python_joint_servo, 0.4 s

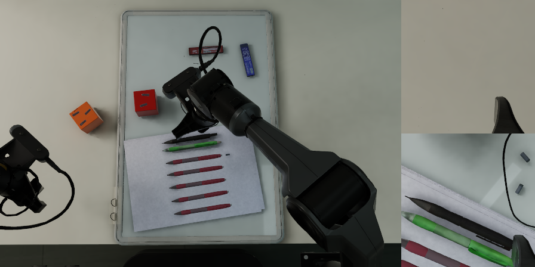R joints 38 127 -93 -2 60 3, 349 -43 80, 0 1 -100, 56 -83 0, 15. L joints 9 85 -40 -5 50 54, 223 324 124, -1 -1 -100, -69 -73 1, 40. Camera 164 -17 865, 19 -2 -98, -4 -100 1
right.servo_j([0.665, 2.224, -1.629, -0.034, 1.046, 0.051])
right.gripper.move(0.015)
left.servo_j([0.164, 1.476, -0.701, -0.089, 0.870, 0.947])
left.gripper.move(0.040)

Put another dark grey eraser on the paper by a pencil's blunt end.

right.servo_j([0.662, 2.299, -1.784, -0.036, 1.127, 0.329])
right.gripper.move(0.016)
